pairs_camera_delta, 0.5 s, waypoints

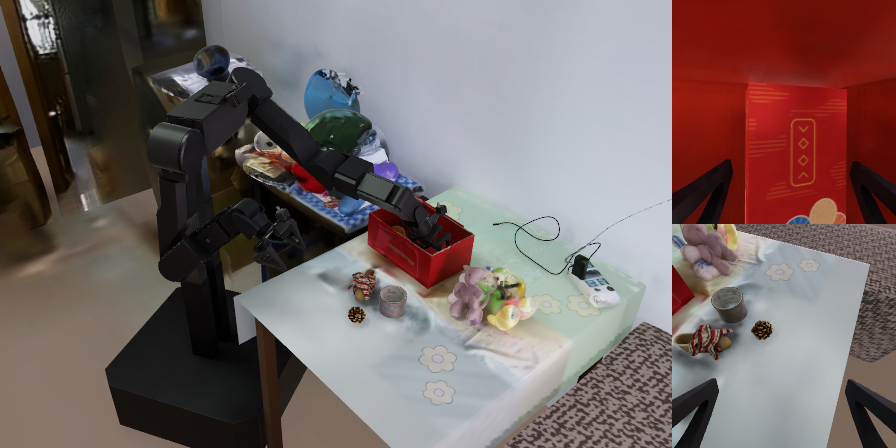R -117 86 1693, 73 68 3, -45 51 -74, 99. L 311 82 1967, 52 70 50, 57 15 -81, 89. Camera 1230, 0 -83 -56

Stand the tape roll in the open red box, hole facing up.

R: position x=+0 y=+0 z=+0 rotation rx=+0.0 ry=-0.1 rz=+0.0 grip=-1 | L: position x=-1 y=-46 z=-31 rotation rx=+0.2 ry=+0.2 rz=+0.0 grip=+1
